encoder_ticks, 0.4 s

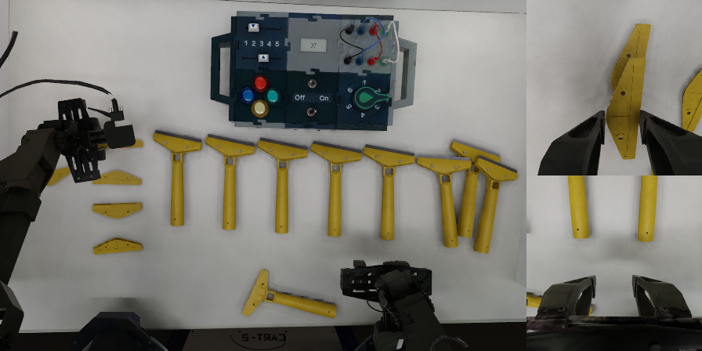R joints 21 -8 58 -1 42 -157, 192 -214 113, -1 0 -100, -2 -100 0, 44. L joints 6 34 10 0 44 86, 433 337 44, 1 0 -100, -99 -14 -1, 29. Camera 431 -9 875, -8 1 -100, 0 -100 -1
2285,1952,2706,2035,2521,264,44,2121,2436,2166,2050,2554,3030,29

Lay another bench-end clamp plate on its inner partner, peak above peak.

2285,1952,2706,2035,2521,264,44,2088,2451,2172,2050,2538,3032,19
